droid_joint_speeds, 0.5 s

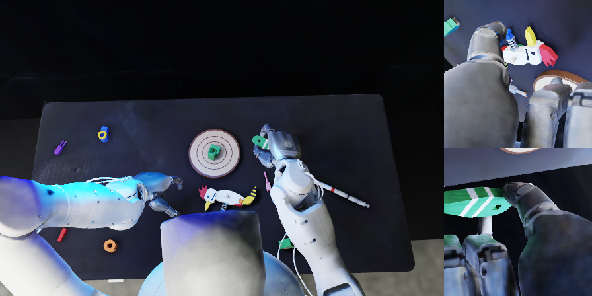R joints 16 -18 70 107 -137 21 -31, 509 -116 143, 41 38 -83, -85 48 -20, 27, tips -46 -76 201, -45 -113 201, -26 -75 100, -5 -78 94, 13 -85 83. L joints 135 -35 -78 121 -43 -23 -6, 336 135 113, -26 -35 -90, 96 1 -29, 77, tips -54 54 199, -55 144 199, -25 76 99, -4 79 94, 15 84 84. Camera 67 -8 1231, 36 0 -93, -1 -100 -1

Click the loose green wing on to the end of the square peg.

[-0.22, -0.04, -0.25, 0.13, 0.02, -0.07, -0.13, 1.00, 0.000, 0.000, 0.000, 0.000, 0.000, 0.000, 0.000, 0.000, 0.000, 0.000, 0.000, 0.000, 0.000, 0.000, 0.000, 0.00, 0.00, 0.00, 0.00, 0.00, 0.00, 0.00, 0.17, 0.000, 0.000, 0.000, 0.000, 0.000, 0.000, 0.000, 0.000, 0.000, 0.000, 0.000, 0.000, 0.000, 0.000, 0.000]
